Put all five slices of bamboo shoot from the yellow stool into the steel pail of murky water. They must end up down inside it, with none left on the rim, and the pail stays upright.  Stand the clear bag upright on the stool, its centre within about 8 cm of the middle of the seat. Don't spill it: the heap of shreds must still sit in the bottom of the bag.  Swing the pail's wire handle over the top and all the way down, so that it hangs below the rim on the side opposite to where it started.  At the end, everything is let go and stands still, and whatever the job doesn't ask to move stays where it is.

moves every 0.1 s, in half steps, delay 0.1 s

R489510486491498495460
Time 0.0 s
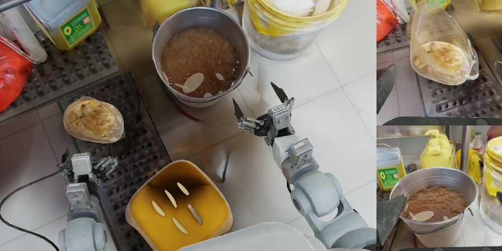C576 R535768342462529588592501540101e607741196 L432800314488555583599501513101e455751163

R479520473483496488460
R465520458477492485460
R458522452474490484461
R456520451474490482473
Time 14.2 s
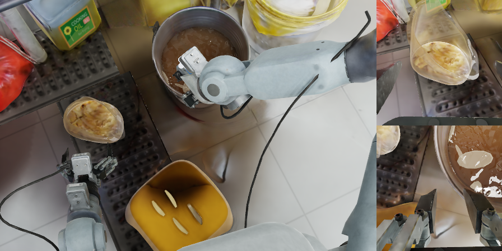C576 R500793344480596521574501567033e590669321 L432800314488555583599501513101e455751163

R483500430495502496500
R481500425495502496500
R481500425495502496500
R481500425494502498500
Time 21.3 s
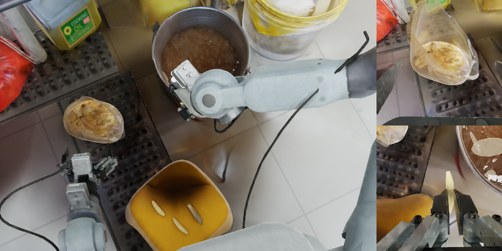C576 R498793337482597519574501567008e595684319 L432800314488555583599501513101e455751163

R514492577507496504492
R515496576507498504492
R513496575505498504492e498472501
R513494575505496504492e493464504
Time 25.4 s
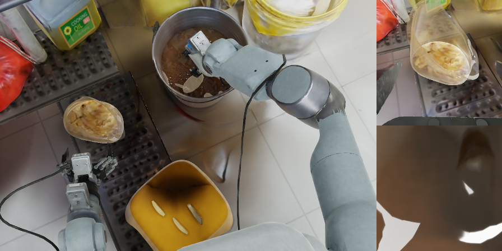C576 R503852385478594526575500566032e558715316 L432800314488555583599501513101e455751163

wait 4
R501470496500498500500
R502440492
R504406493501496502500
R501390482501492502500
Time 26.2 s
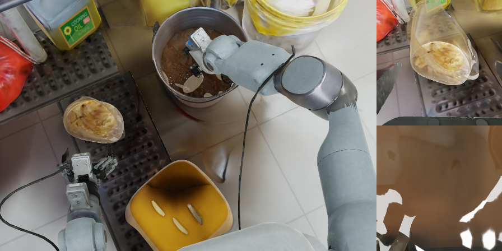C576 R504844385478594526575499567032e564708319 L432800314488555583599501513101e455751163

R499384477501492504500
R497384474501494504500e575420508
R501386475501494502500e571426501
R499384475501494502500
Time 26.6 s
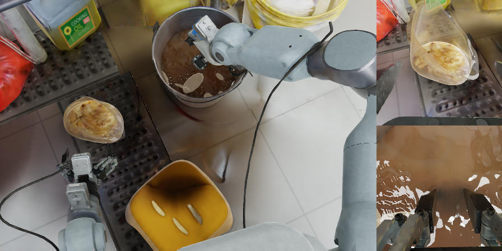C576 R505821382475593527572499569032e579690322 L432800314488555583599501513101e455751163

R497388461499494502500
R499394448
R498420430498496499500
R496440422496496499500
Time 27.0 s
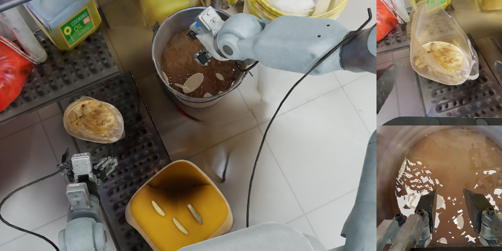C576 R506799375474593527571499571032e590676321 L432800314488555583599501513101e455751163

R496468415494498498500e515456492
R498480422497500497500e504462495
R502490425495500494500
R498496422495500496500
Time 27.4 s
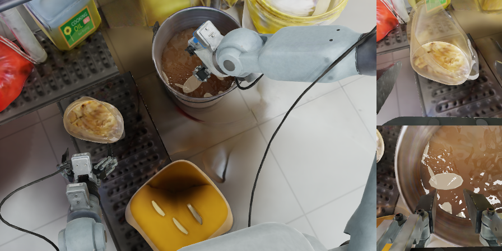C576 R505792360476594524571500571032e594669319 L432800314488555583599501513101e455751163

R500498425497502497500
R498500422495502496500e494486500
R498500424495500496500e491484502
R500500425495500494500
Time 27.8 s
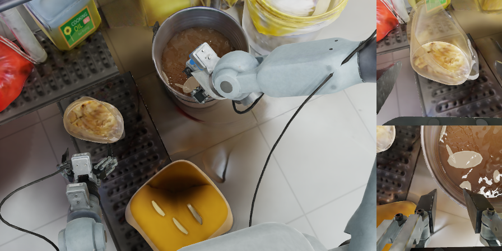C576 R505792345478595522572501569032e594667319 L432800314488555583599501513101e455751163

R498502422495502496500
R496500422495500496500
R497502420495500496500
R496502422495500496500
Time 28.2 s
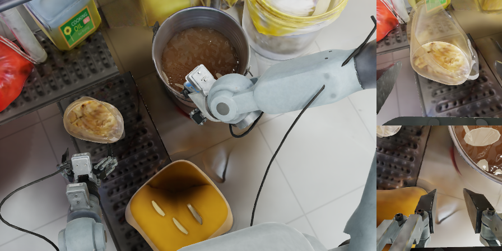C576 R504792331482596519574500568032e592666320 L432800314488555583599501513101e455751163

R497502420495502496500
R496502422495502496500
R497502420493500496500e490526505
R498502422495500496500e490532505
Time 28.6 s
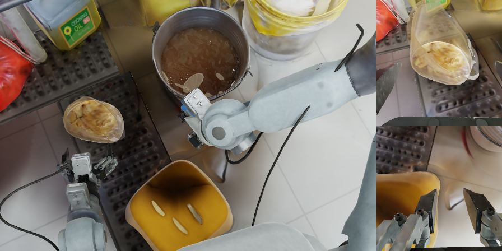C576 R504792316485597517575500566032e589668321 L432800314488555583599501513101e455751163

R497502420495502496500
R498502418495502496500
R496508422495500496500
R498514422493500496500
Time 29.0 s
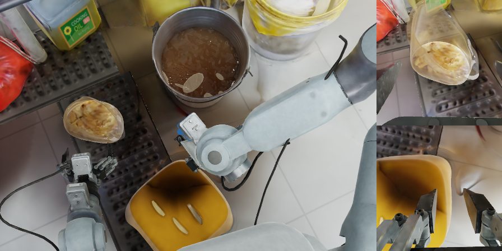C576 R503793301488598514576500564032e584673322 L432800314488555583599501513101e455751163

R500516425493502496500e473548506
R501524427493504494500e472558504
R499532427492504493500
R498532430491502495500
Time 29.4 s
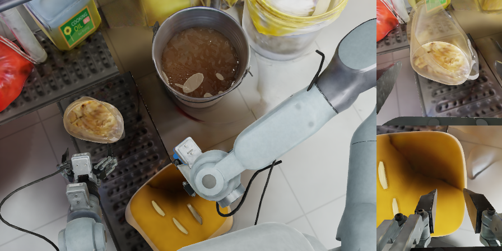C576 R503797287492599510578500563032e578681324 L432800314488555583599501513101e455751163

R501518463
R503520470497502497500
R503526470497502495500e482542497
R504528466495502494500e485544495
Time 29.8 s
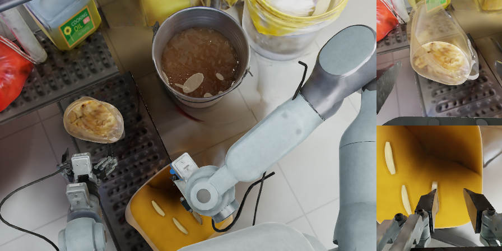C576 R502801279493600507579501561032e573687324 L432800314488555583599501513101e455751163

R501518477
R499514483499502498500
R501516484
R502516486497500497500
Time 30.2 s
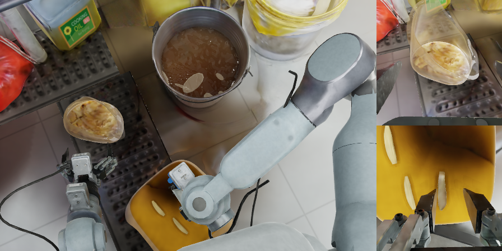C576 R502805274496600505580500560032e570694323 L432800314488555583599501513101e455751163

R506514487
R503512490
R502510486499502498500
R502510488
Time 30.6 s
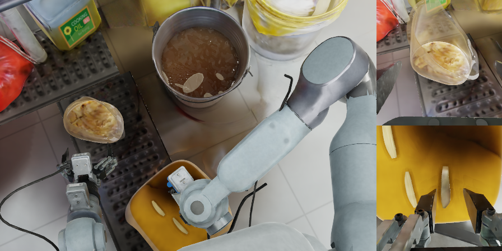C576 R503808271497600504580500560032e568696323 L432800314488555583599501513101e455751163

R502508492e504518495
R503504497e507512496
hold
hold
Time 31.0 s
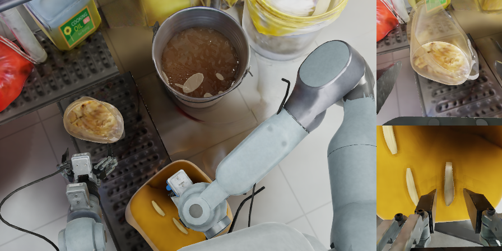C576 R502809269498600503580500560032e567699322 L432800314488555583599501513101e455751163

hold
R502512501
R502520501
R502520501
R501514498
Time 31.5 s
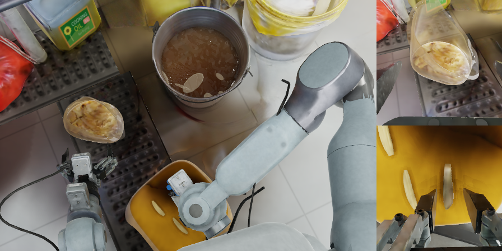C576 R503811270498600504581499559032e568700322 L432800314488555583599501513101e455751163

R499514498498500499500
R499516498
R501516498
R501512496e507516496
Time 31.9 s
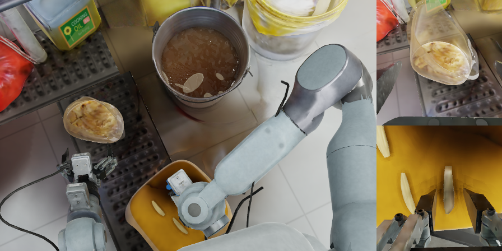C576 R502814270498600503581500559033e567702321 L432800314488555583599501513101e455751163

R501508498498498499474e510514495
R501506498498500499474
R504506501500502500483
R504504501
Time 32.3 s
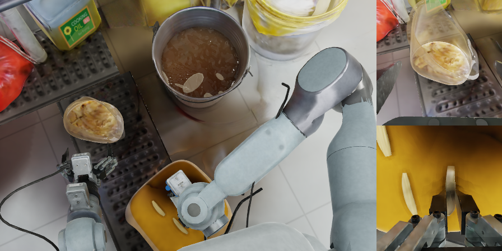C576 R502815269498600502580500560011e568703321 L432800314488555583599501513101e455751163

R504504501
R504504501
R504504501
R504504501
R504504501
R504504501
R504474507
R503444511500500500490
R495428536505496506490
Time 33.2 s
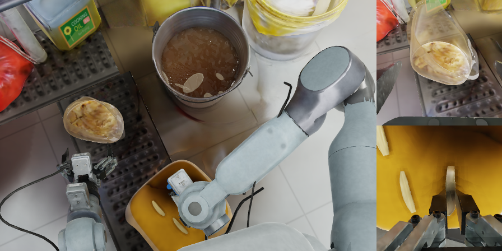C576 R503814270499600502581500559011e569703321 L432800314488555583599501513101e455751163

R498432556508494509490
R503446568508494509490
R500458563506494508490
R501476540505498504490
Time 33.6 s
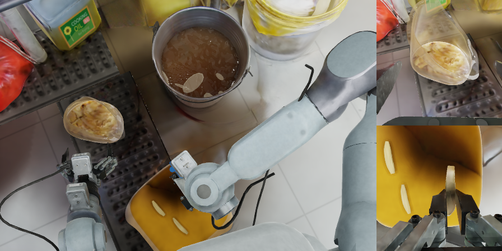C576 R503800281493600506578501562011e578691323 L432800314488555583599501513101e455751163

R500482542505498504490
R502480557505496504490
R503476572507496506490
R500482575507496506490e550484488
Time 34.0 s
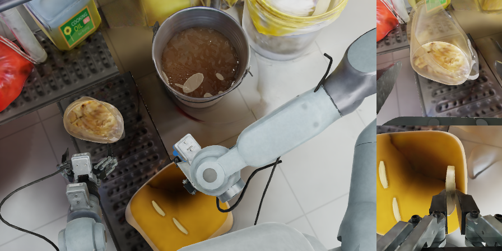C576 R503796291490599509577502564011e585685322 L432800314488555583599501513101e455751163

R504488576507498504490e546492487
R501492573507500504490
R503494574505498504490
R502496578505498506490
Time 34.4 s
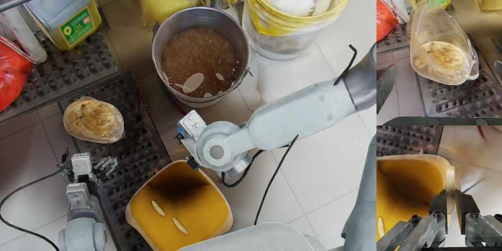C576 R503793306487598513575501566011e593682320 L432800314488555583599501513101e455751163

R505498579505500504490
R507498575505500504490
R504498576505498504490
R506500577505498504490
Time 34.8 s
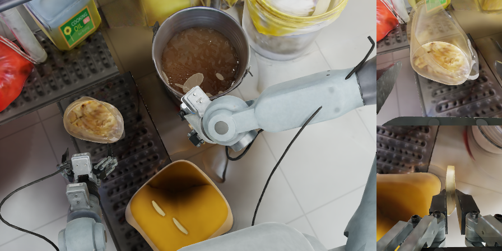C576 R503793321483597516573502568011e598680318 L432800314488555583599501513101e455751163

R505500579505498504490
R508500578506500502490
R508498578506500502490
R506498577505498504490
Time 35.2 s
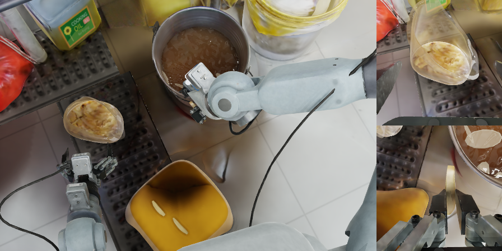C576 R504793335480596519572501569011e600678317 L432800314488555583599501513101e455751163

R507498580505500504490e493472504
R508498578505500504490e486468506
R505498581506498502490
R505502579505498504490
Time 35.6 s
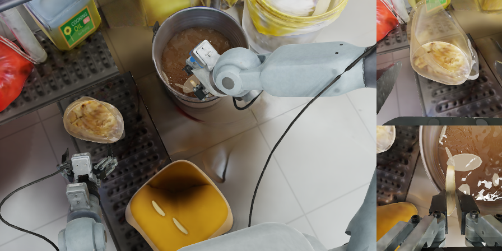C576 R505793350477595521571501571011e598675318 L432800314488555583599501513101e455751163

R506502577505498504490
R508516571e472486510
R504526568504500501490e460488515
R505526573506500502490
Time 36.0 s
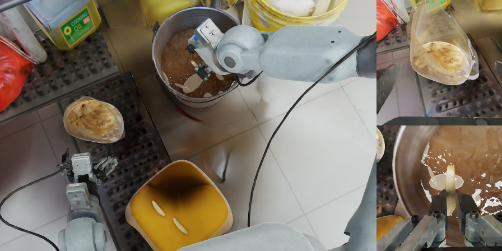C576 R505795365474594523570502572011e595674319 L432800314488555583599501513101e455751163

R508540563
R503556551
R502560542e454526513
R500564534502502501490e453528511
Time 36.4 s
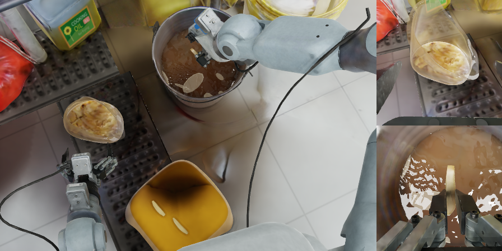C576 R505803376473593525569501572011e588678322 L432800314488555583599501513101e455751163

R501570525502504499490
R502576513
R498574512499502498490
R498572514499504498490
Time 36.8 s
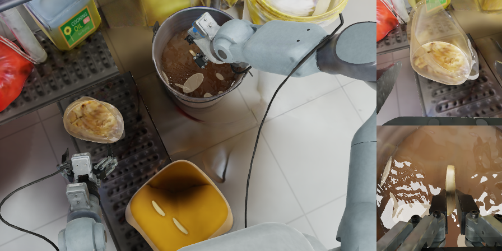C576 R504817380474593526571500571011e579686323 L432800314488555583599501513101e455751163

R498572512
R499572510498504499490
R501574511
R498572512501504498490
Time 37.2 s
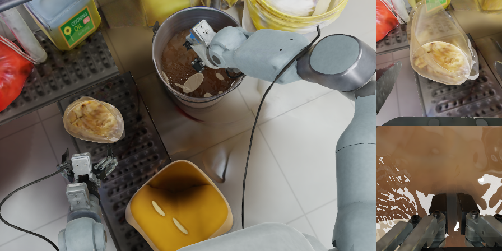C576 R503832382475594525572501569011e572696322 L432800314488555583599501513101e455751163

R502544509
R500536506
R497538510500502500490
R497544503
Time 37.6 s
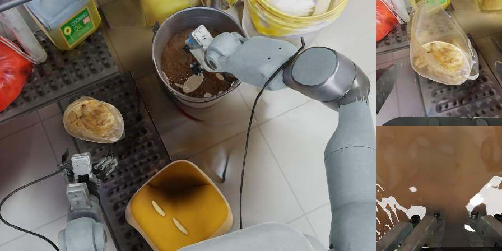C576 R503841384476594526574500568011e566705320 L432800314488555583599501513101e455751163

R501528504
R505522506
R501520504499500498490
R498520501
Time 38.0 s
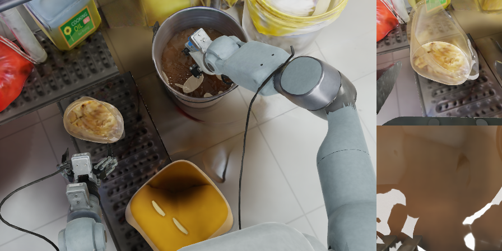C576 R503847385476594526574500567011e562710318 L432800314488555583599501513101e455751163

R497516503
R501516502
R500512500500502500490
R500512500500502500523
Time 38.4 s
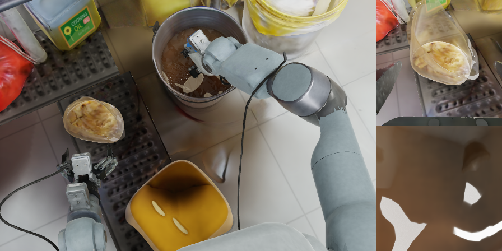C576 R502851385477594525574500567011e558714316 L432800314488555583599501513101e455751163

R499514502500500500523
R496510499500500500519
R500504500500500500506
hold
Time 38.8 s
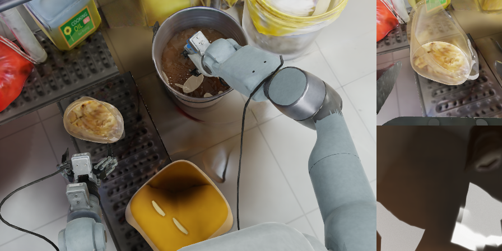C576 R502852385477594525575500566032e557716315 L432800314488555583599501513101e455751163

hold
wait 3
R500470494
R500440492500496500500
R498404493501494502500
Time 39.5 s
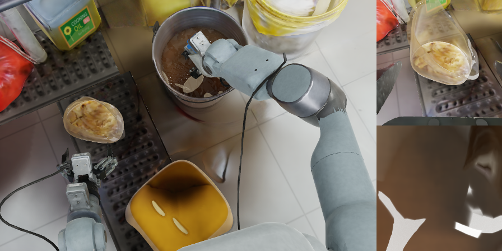C576 R503849384478594525574500567033e560712317 L432800314488555583599501513101e455751163

R498386487503494503500
R496380480503494505500e582410519
R492380477501494504500e577418509
R493380475501494504500
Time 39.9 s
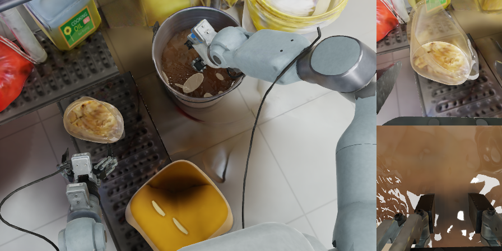C576 R505830384476593527573499569033e573696322 L432800314488555583599501513101e455751163

R492378479501494504500
R492384464499494502500
R489388453
R482414434500496500500
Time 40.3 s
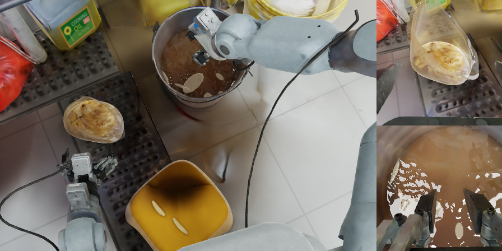C576 R505804378474593526570500571033e586679322 L432800314488555583599501513101e455751163

R480436427498496499500
R479464418494496498500e499456498
R478476427497498497500e487460500
R482486430497498495500
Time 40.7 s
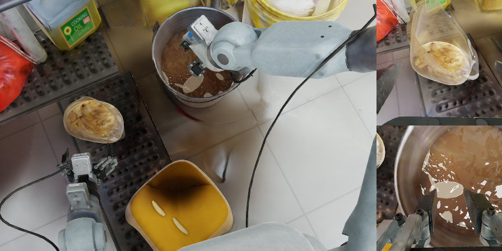C576 R501793364475594524570501572033e590670321 L432800314488555583599501513101e455751163

R480492427497500497500
R478494429497500497500
R474496425497498497500e474484505
R476496428497500497500e469482505
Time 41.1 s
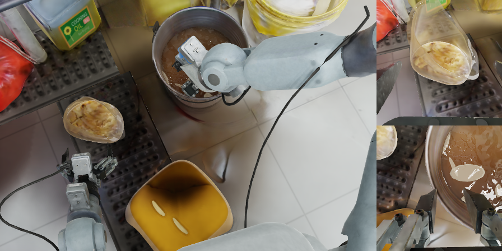C576 R499793351478595522570500571033e588668321 L432800314488555583599501513101e455751163

R482498428495500494500
R482498428
R478496429497500497500
R477500424495500496500
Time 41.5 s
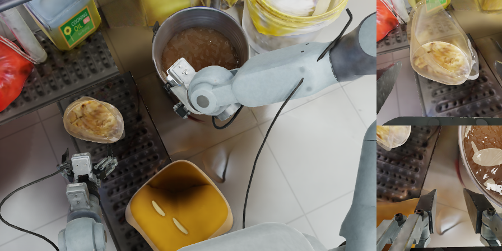C576 R494792335481596519571500570033e582666322 L432800314488555583599501513101e455751163

R476500426495500496500
R480500427
R478498427497500497500
R481500423495500496500
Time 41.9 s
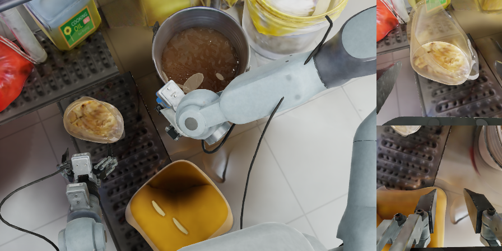C576 R490793321484597517572500569033e576667324 L432800314488555583599501513101e455751163

R478500427495500496500e475532505
R480500427495500496500e477542506
R477500424494500498500
R479506425495500496500
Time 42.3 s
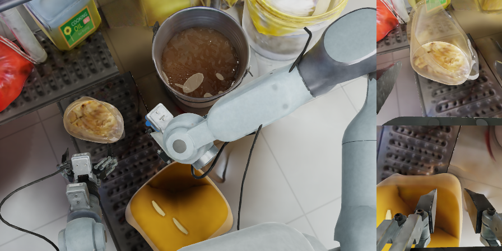C576 R487793307487598514573500568033e569673325 L432800314488555583599501513101e455751163

R480512427495500494500
R482514430495502496500e473570498
R482520434495502496500e483588495
R482530428491502495500
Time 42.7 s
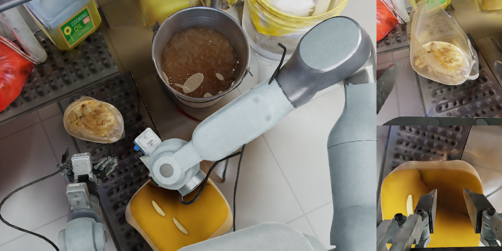C576 R483796293491599511574499568033e561682325 L432800314488555583599501513101e455751163

R480530435493502496500
R489518467e486554490
R493520475497502497500e497558489
R492524470495504496500
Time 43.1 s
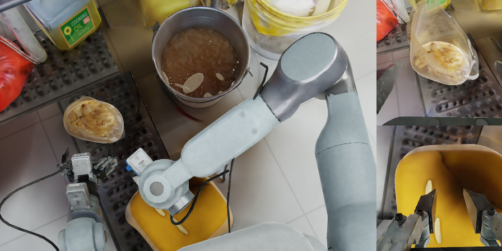C576 R480801282494600507574500567033e556693323 L432800314488555583599501513101e455751163

R491524468495502496500
R493516481
R496514486e495536490
R498514487499500498500e499538489
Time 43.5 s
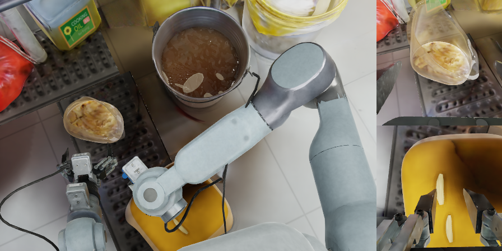C576 R479805277495600505575500566033e554700321 L432800314488555583599501513101e455751163

R499512483
R497510491499502498500
R497510491
R497510491
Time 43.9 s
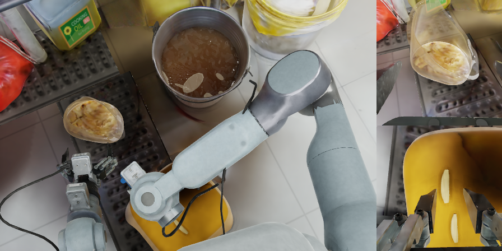C576 R478807274497600503575500566033e553705320 L432800314488555583599501513101e455751163

R498510491499500498500
R500508494e500520492
Re504516495
hold
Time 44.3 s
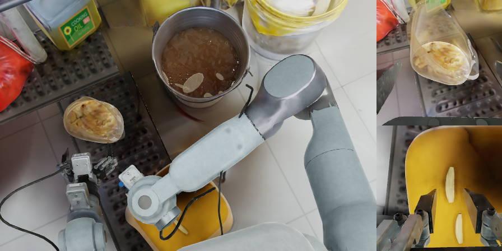C576 R478809272498600502575500566033e552707319 L432800314488555583599501513101e455751163

R501498504
R501498504
R501498504
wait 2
R499508502
R499516502
R500520500500502500500
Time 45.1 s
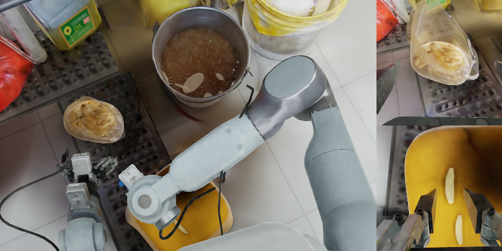C576 R478810273498600503576500566033e552708318 L432800314488555583599501513101e455751163

R501516498
R499514498
R499516498
R499516496
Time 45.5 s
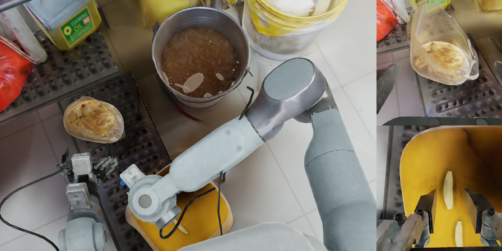C576 R478813274498600503576500565033e552710318 L432800314488555583599501513101e455751163

R499510496e504516493
R499506496500500500474e504516495
R501506496500502500474
R502506499500500500482
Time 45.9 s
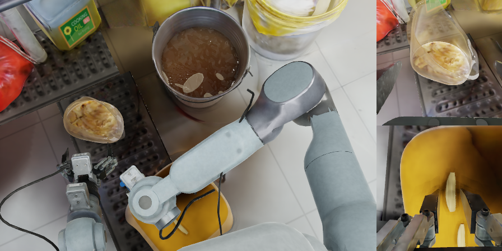C576 R477814273498600503576500565018e553712317 L432800314488555583599501513101e455751163

R502504501
R502504501
R502504501
R502504501
